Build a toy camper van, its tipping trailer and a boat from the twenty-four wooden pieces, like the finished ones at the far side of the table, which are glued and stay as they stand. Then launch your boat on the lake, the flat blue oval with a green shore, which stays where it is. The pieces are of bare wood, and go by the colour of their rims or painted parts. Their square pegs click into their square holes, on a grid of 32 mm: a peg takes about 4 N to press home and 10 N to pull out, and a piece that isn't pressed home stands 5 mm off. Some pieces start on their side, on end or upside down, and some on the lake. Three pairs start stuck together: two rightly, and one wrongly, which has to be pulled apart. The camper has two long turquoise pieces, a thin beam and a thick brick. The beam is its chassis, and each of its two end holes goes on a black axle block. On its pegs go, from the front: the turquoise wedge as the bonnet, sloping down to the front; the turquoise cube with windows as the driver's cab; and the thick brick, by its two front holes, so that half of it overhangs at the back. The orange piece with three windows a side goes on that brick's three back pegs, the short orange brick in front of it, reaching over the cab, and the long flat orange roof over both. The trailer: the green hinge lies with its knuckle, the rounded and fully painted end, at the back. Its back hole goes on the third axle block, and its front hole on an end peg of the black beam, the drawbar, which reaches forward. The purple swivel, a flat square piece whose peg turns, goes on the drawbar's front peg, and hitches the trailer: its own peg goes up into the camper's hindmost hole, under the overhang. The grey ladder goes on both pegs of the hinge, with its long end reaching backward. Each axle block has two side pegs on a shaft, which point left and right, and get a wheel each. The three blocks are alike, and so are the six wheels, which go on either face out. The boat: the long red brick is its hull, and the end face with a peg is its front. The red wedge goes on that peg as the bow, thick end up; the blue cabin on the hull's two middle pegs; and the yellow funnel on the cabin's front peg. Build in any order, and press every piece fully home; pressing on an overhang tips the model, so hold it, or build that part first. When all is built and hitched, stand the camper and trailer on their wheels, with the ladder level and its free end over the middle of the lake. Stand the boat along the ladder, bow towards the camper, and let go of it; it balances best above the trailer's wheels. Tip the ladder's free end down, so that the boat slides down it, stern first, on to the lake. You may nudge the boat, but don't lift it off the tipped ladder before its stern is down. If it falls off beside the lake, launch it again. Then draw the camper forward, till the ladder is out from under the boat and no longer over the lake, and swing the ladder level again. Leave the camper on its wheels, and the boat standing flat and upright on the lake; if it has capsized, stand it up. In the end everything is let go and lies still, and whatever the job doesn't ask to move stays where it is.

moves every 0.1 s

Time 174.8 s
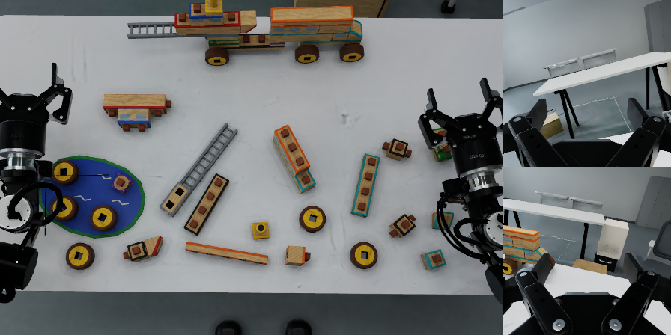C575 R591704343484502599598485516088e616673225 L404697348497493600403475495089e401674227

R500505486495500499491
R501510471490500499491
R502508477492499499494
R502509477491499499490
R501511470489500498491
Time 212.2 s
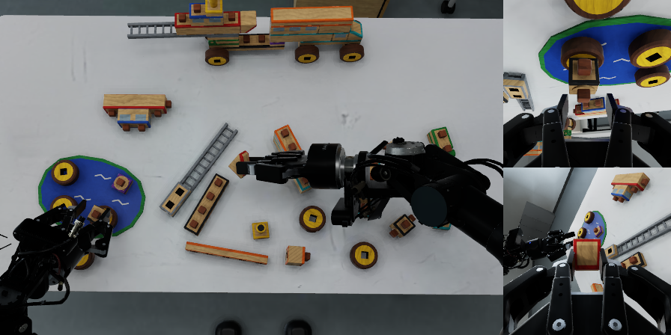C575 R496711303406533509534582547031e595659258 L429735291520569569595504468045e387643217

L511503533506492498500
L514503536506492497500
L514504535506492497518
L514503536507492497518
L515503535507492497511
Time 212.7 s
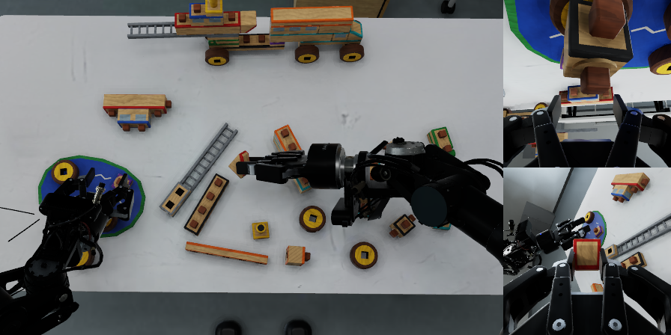C575 R496711303406533509534582547031e595659258 L434737308511560579599503484062e392656226

L515503535506492498516
L515504535506493498515
L513503533506494497509
L509503521504495498500
L506504517502497499500
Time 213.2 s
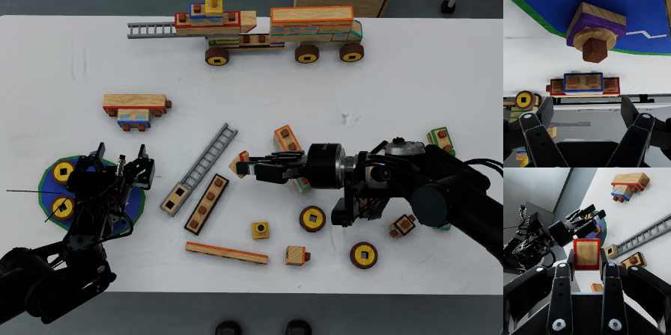C575 R496711303406533509534582547031e595659258 L438739323503553585600501496077e401666234

L505506516502498499500
L504505516e511514503
L504505512501499500500e510513502
L502506508501498499500
L502505507
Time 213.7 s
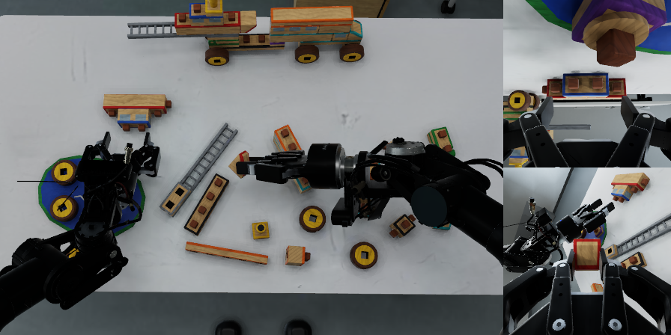C575 R496711303406533509534582547031e595659258 L440741329501551586600501498077e405671237

L502504507
L502503507501498500500
L502502508
L503502507
L501500504
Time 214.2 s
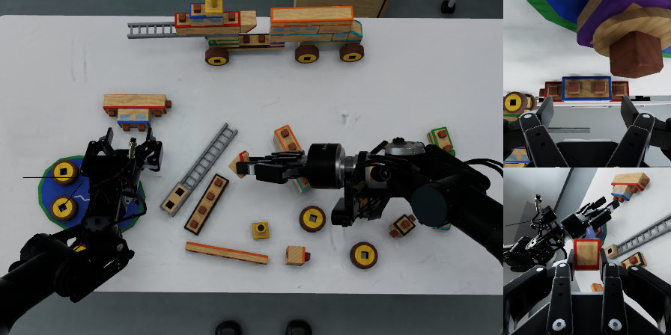C575 R496711303406533509534582547031e595658258 L440743332500550587600501500077e408673238

L501500502
hold
hold
hold
R502496495507497499490 L501505509
R505492490514494499490 L501510518
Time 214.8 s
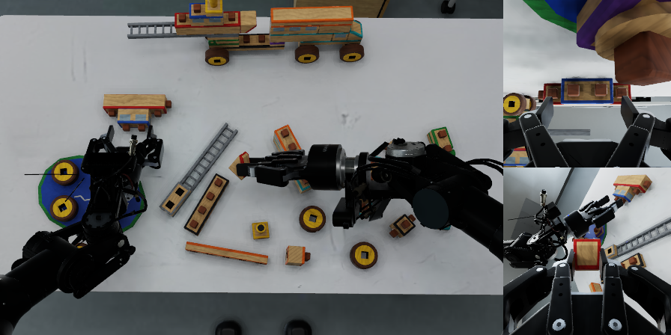C575 R497710302406533509533578554031e596658258 L440744334500550587600501500077e410674239

R507490488516492499490 L501509517
R508491488516492499490 L501507513
R507490489516493499490 L500505509
R507491488516493499490e514496492 L501504506
R507490488516493499490e513497492 L501502503500500500460
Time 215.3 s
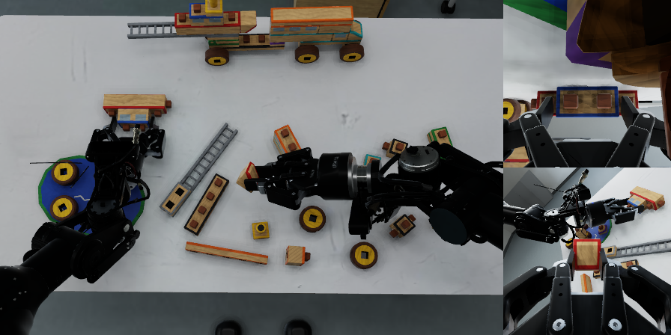C575 R500705296406534505525557579031e602653255 L440747339500550587600501500071e415676242

R507490489516493499490 L501500501500500499460
R508490488516493499490 L500499501500500499460
R508489488516493499490 L500500501500500500460
R507491488516493499490 L499500500500500500460
R507491489516493499490 L499500500500500500460
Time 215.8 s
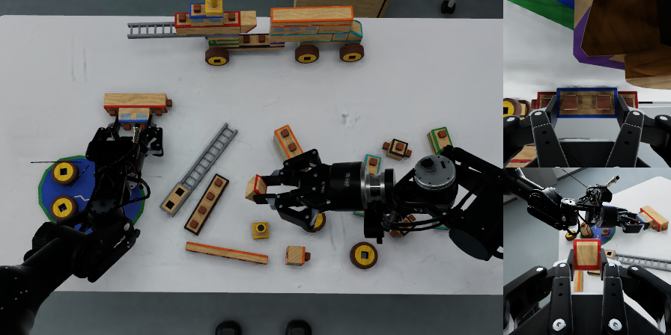C575 R504700289406534503514530595031e607649252 L441747340500550587600500500064e414676242

R507491489516493499490 L500485499
R507490490516493499490 L501470499
R505494494509496499490 L500474501
R504495495508497499490 L507480493497504496490
R505495492511495499490 L516481483493508493490
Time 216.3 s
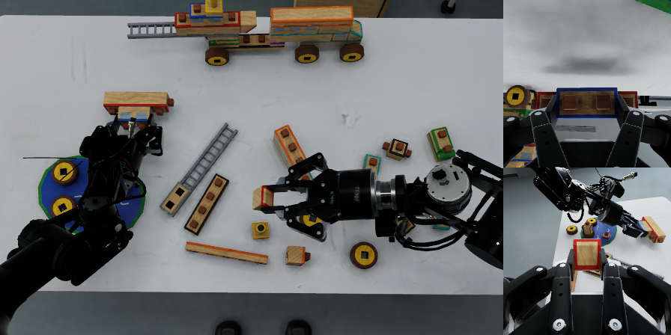C575 R506696285407536501504507600031e611645250 L444738336506554584600496496064e408670241

R505494493510496500490 L515477486495508494490
R505494493511496499490 L515481483494508494490
R506492491514494499490e505486496 L520484479492510492490
R504493493510495500490e503487498 L514487485495507494490
R505495494510496499490 L513488485495507494490
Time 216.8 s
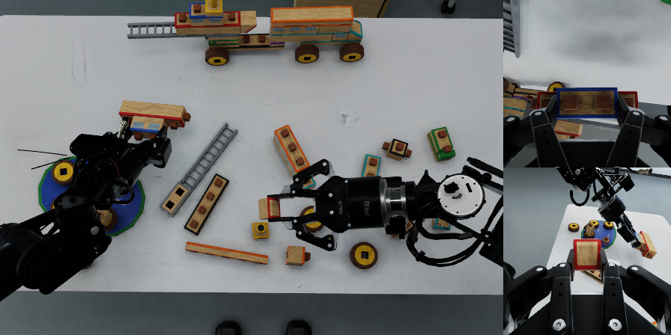C575 R509693281407537500494487599031e613640247 L453731327525562574597482482064e400662237

R505493491513495499490 L520488479492510492490
R504494493509496499490 L514489486495507494490
R504494493510496499490 L514488486495506494490
R505492491514494499490 L520488479492509492490
R504493494509496500490 L515488486495507494490
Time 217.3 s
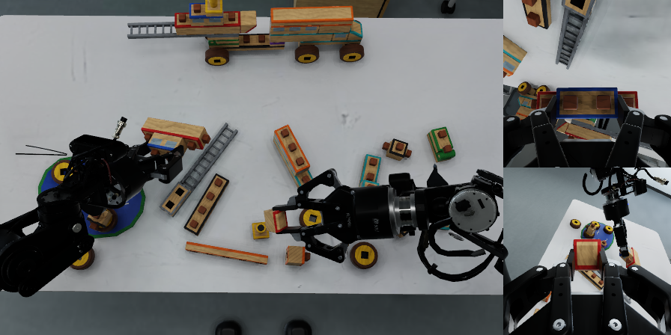C575 R511690277408539499485467593031e616637244 L463726317544567560590467472064e397656235

R504494495509496500490 L513489486495507494490
R504494492513494499490e503488495 L521488479492510492490
R503494494510496500490e501489497 L515489485495507494490
R500502499506497500490 L515489486495507494490
R497508502506497500490 L520488479492509492490
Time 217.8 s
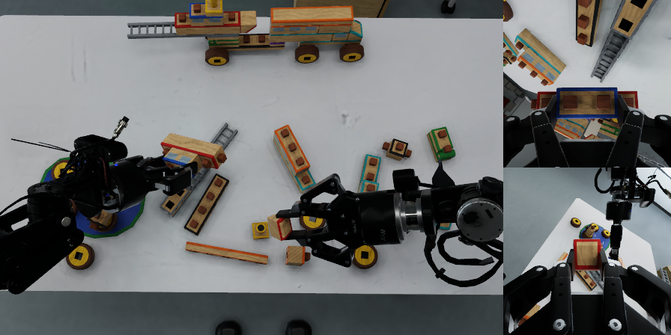C575 R512688275408540498478452585031e617634243 L472721307560567544580452464064e395653235

R496507501504498500490 L515489486495507494490
R498504499 L514490486495507494490
L519488480492509492490
L515490486494506494490
L516490486494507494490
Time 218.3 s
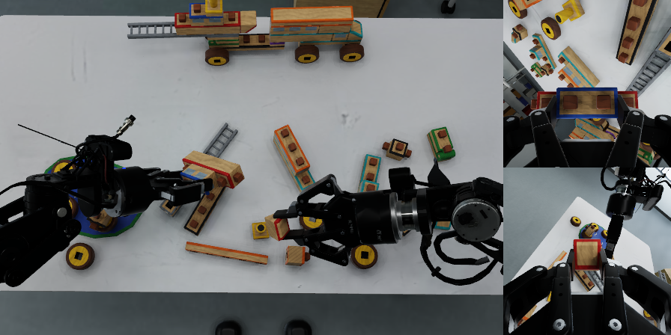C575 R511689275408540498476450583031e616635244 L480716298573563527568438460064e396652236

L521488479492510492490
L517491485494507494490
L515492486495506494490
L517490483494508493490
L517491483494508494490
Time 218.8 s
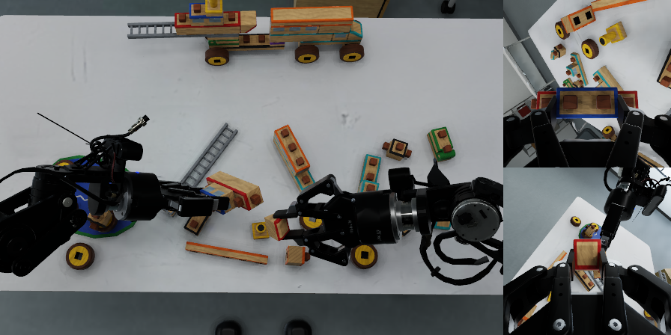C575 R511690275408540498477450583031e616635244 L489711288583556508554426460064e398653239

Re498495501 L510495492497504497490
Re498494501 L508496493497503497490
L509495492496504496490
L509496492497504496490
L507497494498503497490e503495506
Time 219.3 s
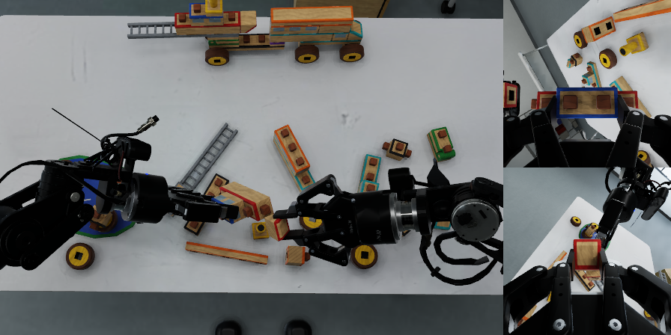C575 R511690275408540498476450583031e616634245 L493709284586551499546421461064e399654241

L506497494498502498490e503493506
L505496496498502499490
L506496495498502498490
L506497495498502498490
L505498495498502498490
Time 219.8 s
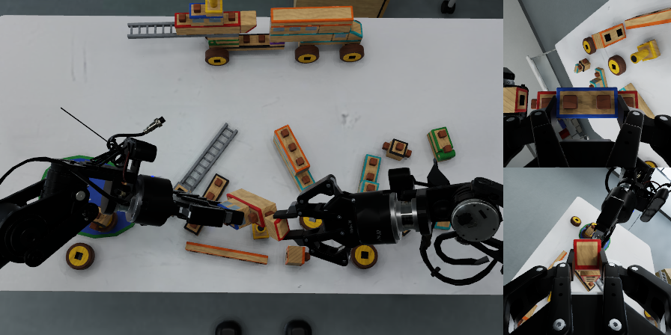C575 R511690275408540498476450583031e616634245 L496707281587548494543418462064e400652242

L503499498
hold
hold
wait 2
R501501503
R501502506499500500490
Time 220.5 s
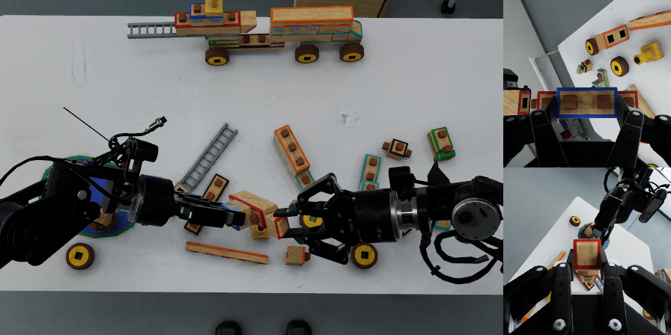C575 R511690276408540498477450583031e615634245 L496707281588547493542417463064e401653243

R501502504
R500503501
R499503500
R499503500
R500503500
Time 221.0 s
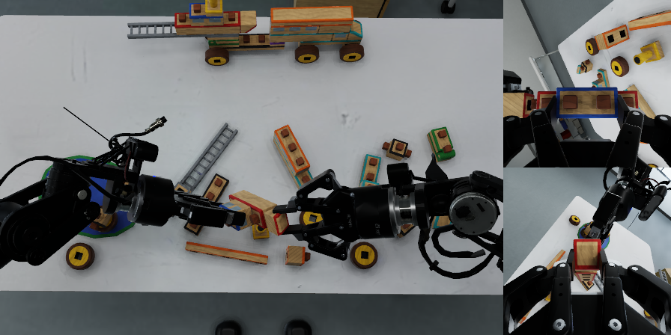C575 R511691277408540498477450584031e615634246 L496707281588547493542417463064e401653243

R500503500
R499504501
R498504501
R498505501
R499504500
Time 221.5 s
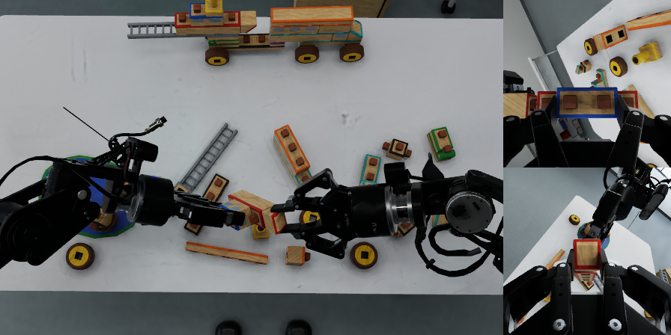C575 R510692277408540498477450584031e614635247 L496708281587548494543418463064e401653243

R500503500
R501502500 L501498499
R501502500 L501498499
R501502500 L501498499
R501502500
R501502500
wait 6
R500502500500501499490
R499501500501502499490
R499503501
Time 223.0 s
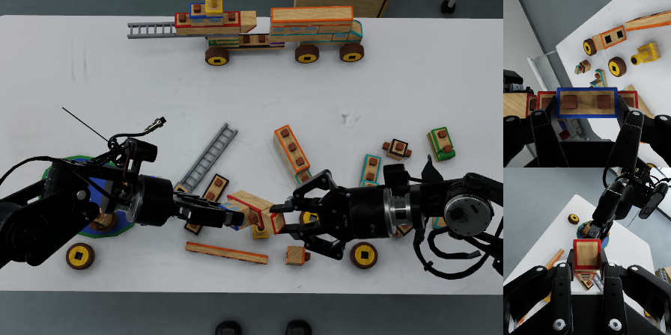C575 R510692277408540499478450584031e614635247 L496708281587548494543418463064e401653243

R500504501
R500504501 L502499499
R501503501 L502498499
R501503501 L502498499
R501502501 L502498499
R501502501 L502498499
R501503501 L502498499
R501502501 L502498499
R501502501 L502498499
R501502501 L502498499
R501502501 L502498499
R501502501 L502498499
R501502501 L502498499
R501502501 L502498499
R502500500500501498490 L502498499
R504498499500501497490 L502498499
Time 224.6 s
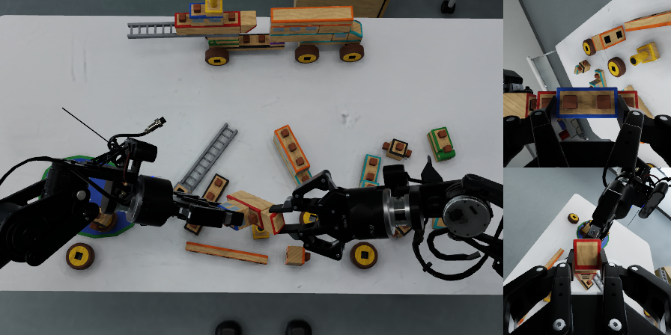C575 R510692277409540500478450584031e614635247 L496708281587548494543418463064e401653243

R503499499 L502498500
R502503501
R502504501
R503504501
R502504500
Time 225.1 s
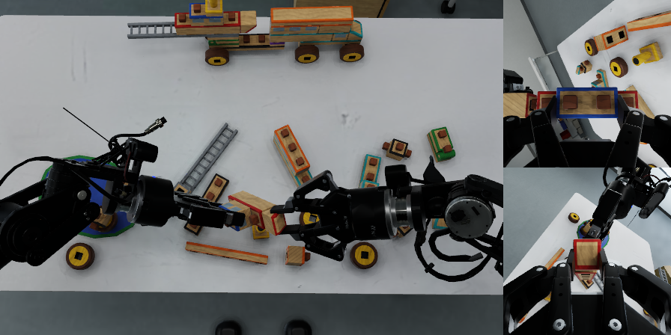C575 R510692277409541500477450584031e614635246 L496708281588548493542417463064e401653243

R501504499
R500503500
R499503500
R500502501
R501502502
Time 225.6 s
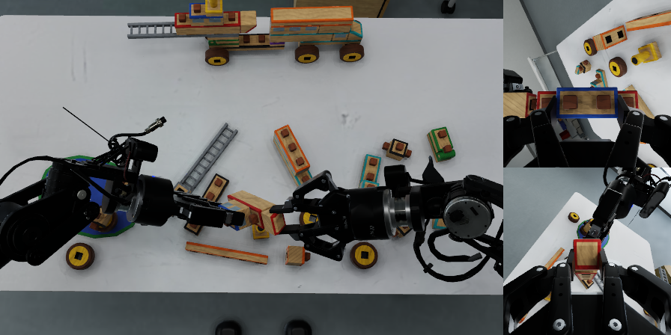C575 R510692277409541500477450584031e614635246 L496708281587548494543418463064e401653243

R502503502
R503503502
R502504501
R501505500
R501505500
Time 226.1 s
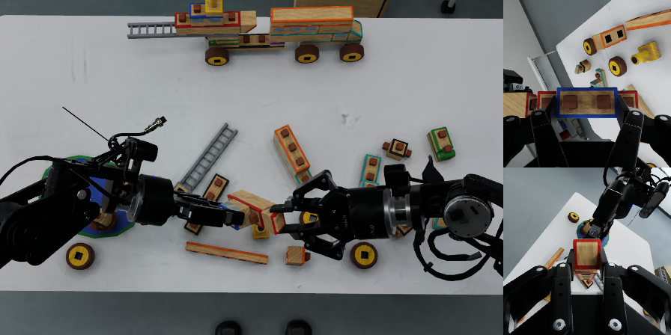C575 R510692277409541500477450583031e614635247 L496708281587548494543418463064e401653243

R502504500
R502504500
R502504500
R502504500
R502504500
R502504500
R502504500
R502504500
R502504500
R502504500
R502504500
R502504500
R500503501500501499490
R499501501501502499490
R499503501 L501499498
R500504501 L501498498
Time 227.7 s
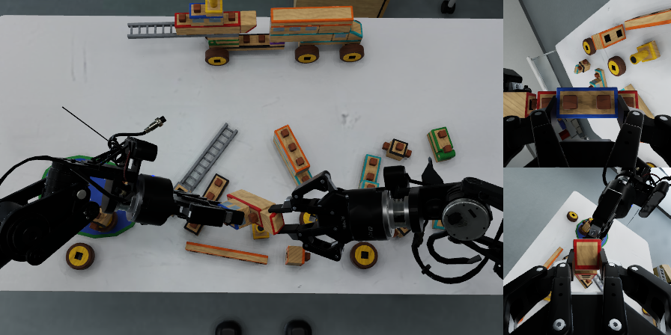C575 R509692277409541501478449583031e614635246 L496708282587549494543418463064e401653243

R501504501 L501498498
R501504501 L502498498
R501504501 L502498498
R501503501 L502498498
R501503501 L502498498
R501503501 L502498498
R501503501 L502498498
R501503501 L502498498
R501503501 L502498498
R501503501 L502498498
R501503501 L502498498
R501503501 L502498498
R501503501 L502498498
R503498499 L502498498
R504492497 L502498498
R503494498 L501499498
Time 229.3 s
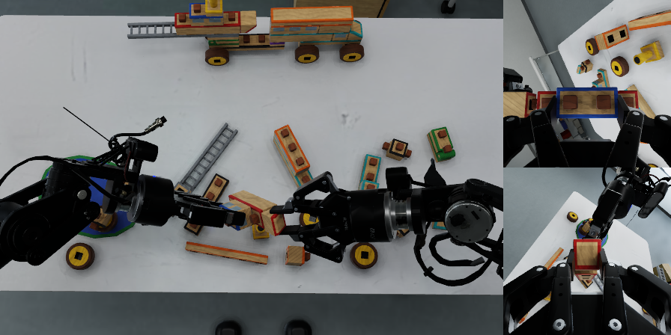C575 R510691277409542502478449584031e615634246 L496707281588547493542417463064e401653243

R501499500
L498503500
L498502500
L498502500
L498502500
L499502501
L499502500
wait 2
R503499499
R506499499500500499490
R504499499
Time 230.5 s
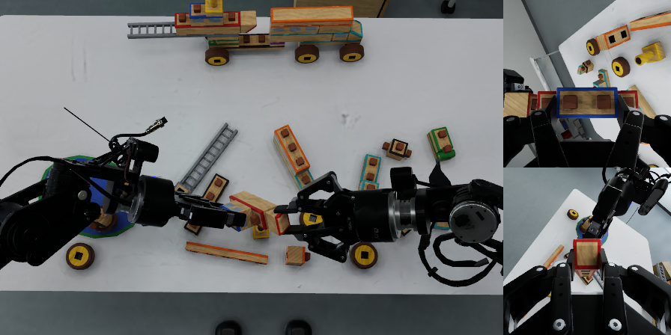C575 R512691277410543502478449584031e616633245 L496707281588547493542417462064e401653243

R500500499
R498501499
R498501499
R498501500
R498502500
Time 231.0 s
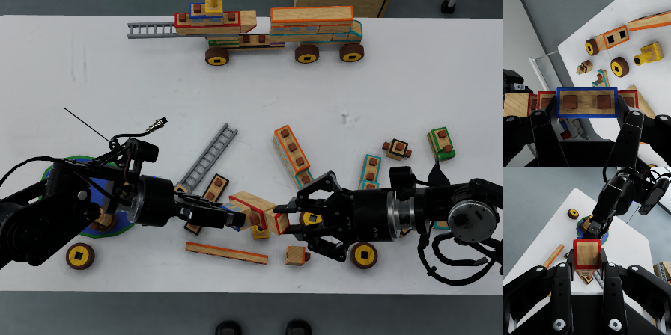C575 R511692277410543502478449583031e615634245 L496708281588548493542417462064e401653243

R500502499
R501502499
R501501500
R500500502
R498500502
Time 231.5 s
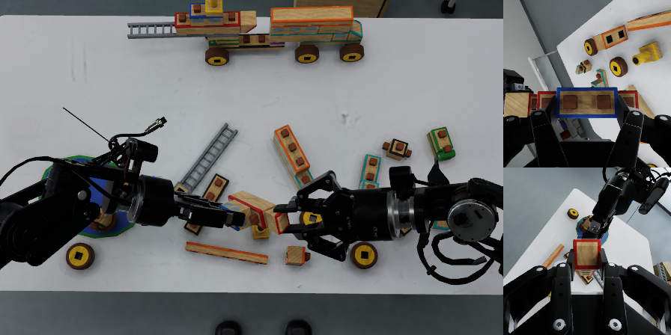C575 R511692278410543502478450584031e615634245 L496708281587548494542418463064e401653243

R497499500
R497499498
R497500497 L501498500
R499501497 L501498500
R501502497
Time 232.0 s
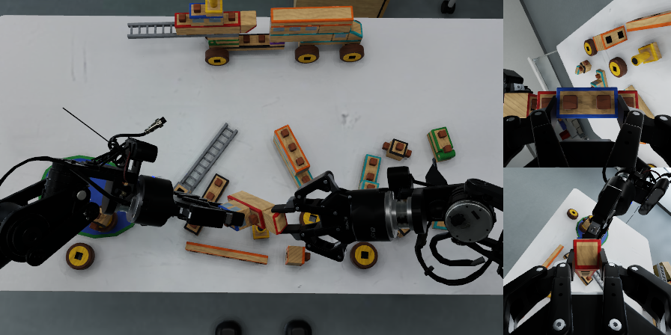C575 R511692277410543502478449583031e615634246 L496708281587548494543418463064e401653243

R501502499
R501502500500500501490
R501502501
R501502500 L499502500
R501502500 L498503500
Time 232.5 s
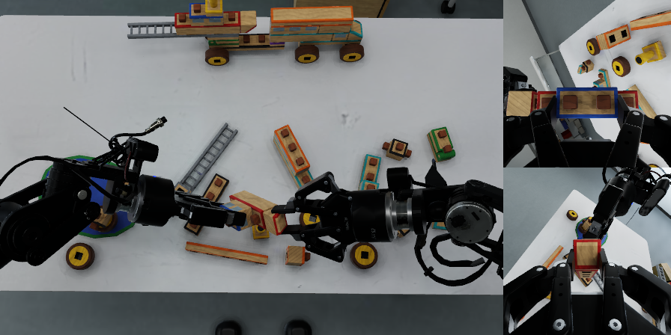C575 R511693277409542502479449583031e615635246 L496707281588547493542417462064e401653243

L498502500
L499502500
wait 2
R499504502500501498490
R497506503501501497490
R497507503
R497508502500500500490 L501498500
R499506502 L501498499
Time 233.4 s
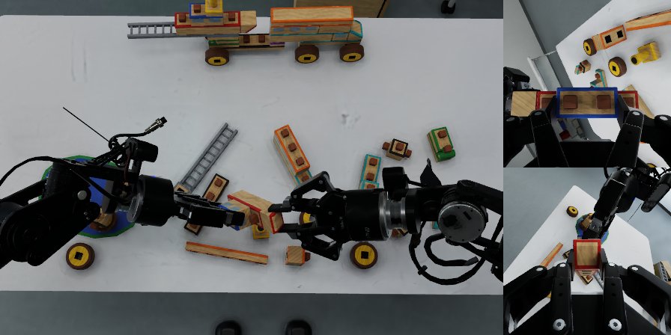C575 R509695278410543503478449583031e614635247 L496708281587549494543418462064e401653243

R500503501 L501498499
R501502501 L502497499
R501502501 L502497499
R501502501 L502497499
R502496499 L502497500
R503490498500501498490 L502498500
R503492498
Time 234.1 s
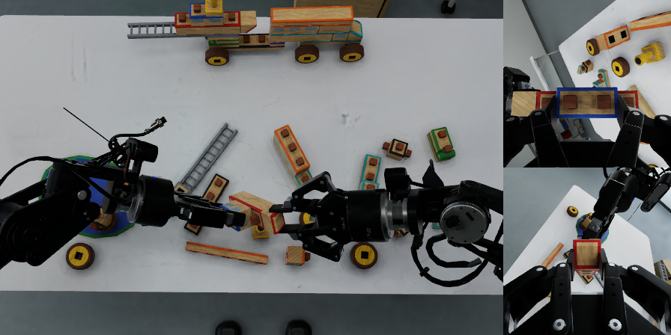C575 R510694278410544504478449584031e614634246 L497707281588547493541417463064e401653243

R501496499 L499502501
L498503501
L497503501
L498503501
L498503501
L498503501
L498502501
L498502501
L498502501
L498502501
L498502501
L498502501
L498502501
L498502501
R500499500500500500516 L498502501
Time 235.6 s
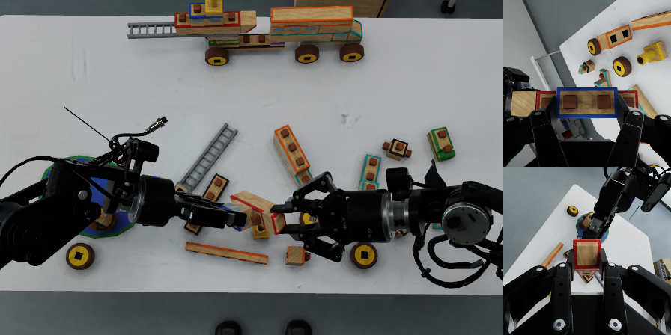C575 R510693278411545504478449583032e615634246 L497707281588547493541417462064e401653243

R500499500500500500516 L498502501
R500499500500500500514 L498502501
L502498499
L502498499
L502499499
L502499499
R512494499 L503502502495494500490
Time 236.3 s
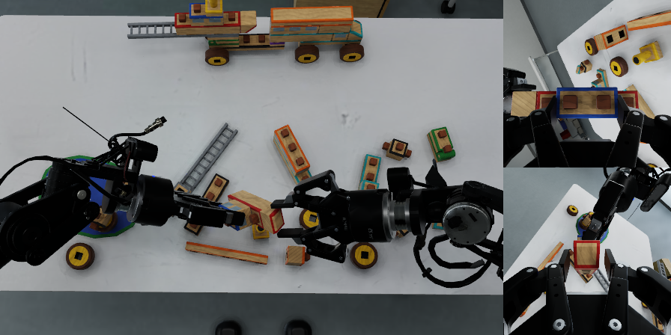C575 R511693277411545504478449583046e616633244 L496708281588548494543417465064e401653243

R525489499 L504505505490488500490
R534494501504503499500 L503507504490488501490
R536501499507504497500 L502507504491489501490
R534504497506504497500 L502506503492491500490
R534507498507505497500 L501507503492491500490
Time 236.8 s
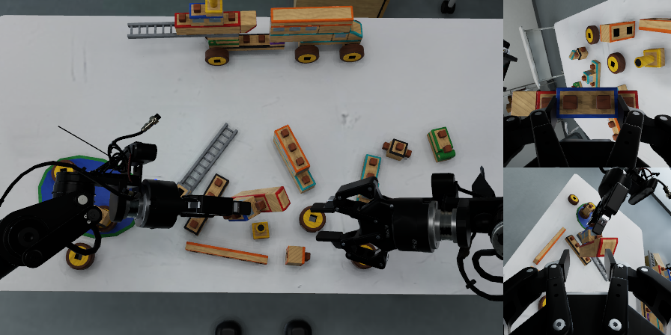C575 R527691276413548511479442579046e623629232 L498710284588547505548413488064e400654242

R535511497509506497500 L502506504492490501490
R534511496508506497500 L502506503492491501490
R534512495508506497500 L502506503492491500490
R535512496509507496500 L502507503491490501490
R534512495508507496500 L503506502492491501490
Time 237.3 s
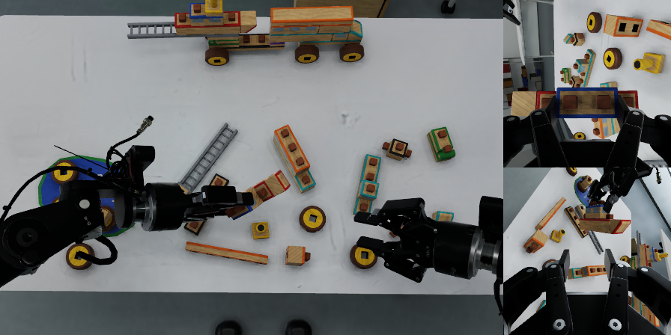C575 R544697275418550528481430569046e627626218 L499713287586550513549413511064e400655241

R520507497504504499500 L504506503491490500490
R507503498 L505507505488487500490
L505508504488486501490
L506508504488487500490
L506508504488487500490
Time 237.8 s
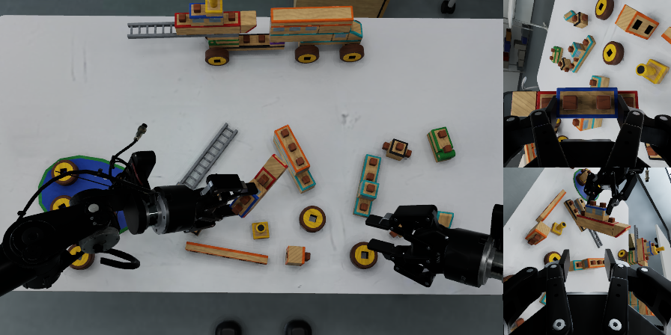C575 R547698274419549531483429568046e628626215 L501716290581554524543419541064e401657242

L505507505488486500490
L506506504488486500490
L506507504488487500490
L507507504488487500490
L506507505488486500490
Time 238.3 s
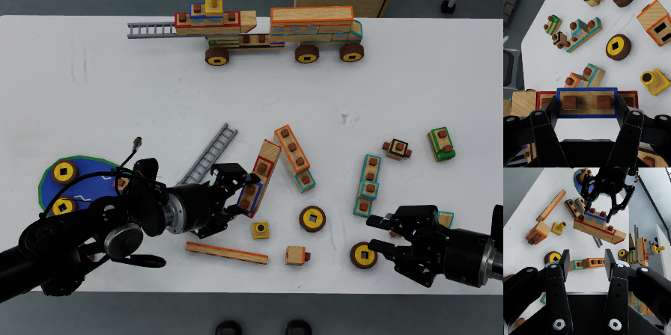C575 R548698274419549531483429568046e628626215 L503720294572561532528432568064e405660244

L507506504488487500490
L507507504488487500490
L507507505488486500490
L506507505488486500490
L506507505488486500490
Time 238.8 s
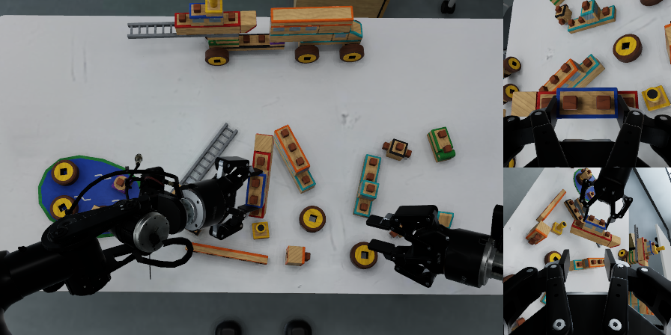C575 R548698274419549531483429568046e628626215 L505724297563569535508450586064e410665247

L506507506488486500490
L506507506488486500490
L506507506488486500490e516503510
L507507505488486500490e516501511
L506506507489487501490
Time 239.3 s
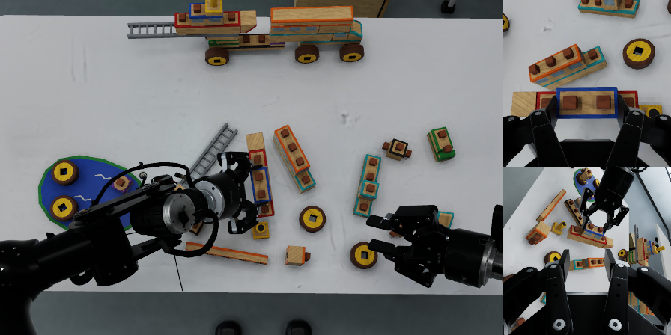C575 R548698274419549531483429568046e628626215 L507728299553578533483471594064e418667252

L507506507489487500490
L505506509490486501490
L504507510490486501490
L504507510490487501490
L504510508490487501490e520487513
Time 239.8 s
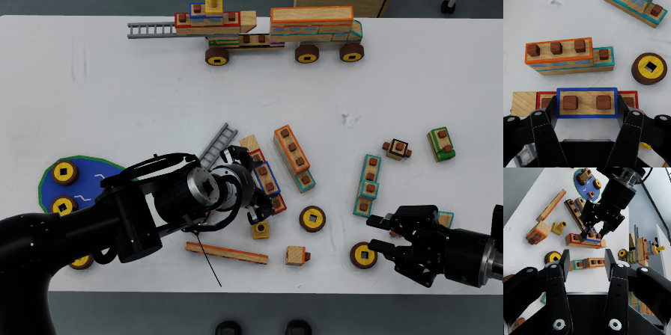C575 R548698274419549531483429568046e628626215 L509733302545585528458492590064e427660259

L504510507492489501490
L503507506494493501490
L502506503497497500490
L501506502
L501508500499499500490e506489505
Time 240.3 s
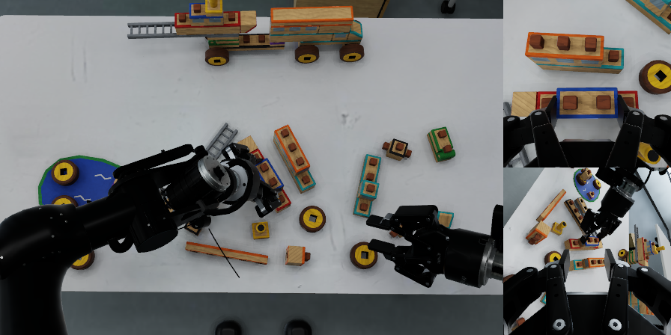C575 R548698274419549531483429568046e628626215 L510737304542587526449499586064e432659261

L501509499e507486507
L499505503
L499504502
L500502500
Le503493503
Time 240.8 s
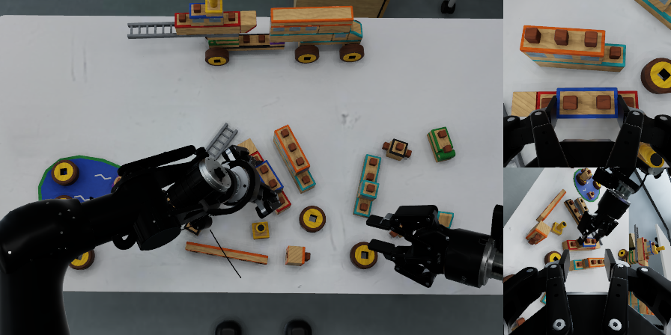C575 R548698274419549531483429568046e628626215 L510739304541587526449499586064e434656263

Le503493503
hold
hold
hold
hold
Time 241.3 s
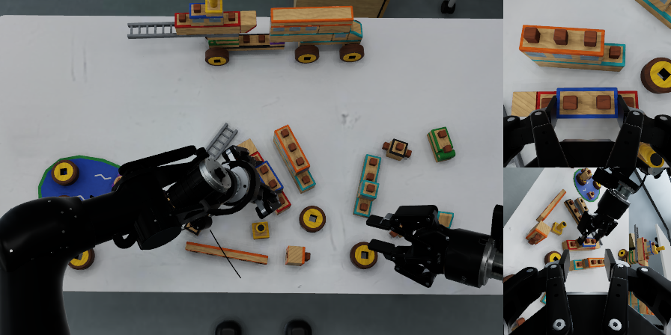C575 R548698274419549531483429568046e628626215 L510739304541587526449499586064e434654263

hold
hold
hold
L500500500500500500515
L500500500500500500515
